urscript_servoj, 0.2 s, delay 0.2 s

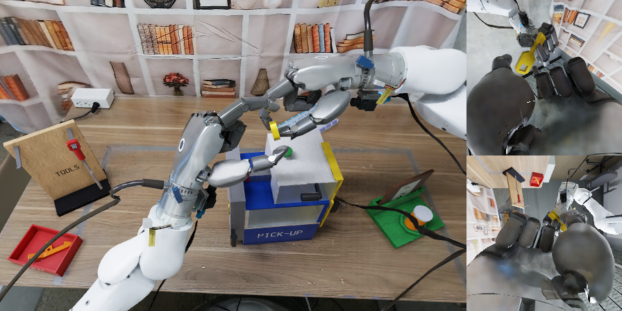R joints 11 -49 -66 -83 40 54 52, 435 2 445, -47 59 -66, -52 -79 -33, 5, tips -47 -149 232, -47 -162 232, -21 -135 138, -1 -137 134, 13 -143 127. L joints 59 40 23 -125 25 -23 36, 412 5 470, 29 -96 2, 72 23 66, 50, tips -70 136 220, -69 196 220, -33 154 123, -15 157 118, 1 164 112. Camera 107 65 789, 63 0 -78, 0 -100 0
servoj([0.1898, -0.8557, -1.1458, -1.4411, 0.6980, 0.9376, 0.9130]) # right
rq_move(242) # right
set_thumb([-0.047, -0.149, 0.232]) # right
set_index([-0.047, -0.162, 0.232]) # right
set_middle([-0.021, -0.135, 0.138]) # right
set_ring([-0.001, -0.137, 0.134]) # right
set_little([0.013, -0.143, 0.127]) # right
servoj([1.0265, 0.6983, 0.3980, -2.1828, 0.4325, -0.4081, 0.6222]) # left
rq_move(123) # left
set_thumb([-0.070, 0.136, 0.220]) # left
set_index([-0.069, 0.196, 0.220]) # left
set_middle([-0.033, 0.154, 0.123]) # left
set_ring([-0.015, 0.157, 0.118]) # left
set_little([0.001, 0.164, 0.112]) # left

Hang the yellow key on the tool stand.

servoj([0.1894, -0.8554, -1.1457, -1.4405, 0.6968, 0.9374, 0.9118]) # right
rq_move(255) # right
set_index([-0.047, -0.163, 0.232]) # right
servoj([1.0292, 0.6937, 0.3997, -2.1837, 0.4427, -0.4001, 0.6236]) # left
rq_move(255) # left
set_thumb([-0.063, 0.148, 0.217]) # left
set_index([-0.063, 0.184, 0.217]) # left
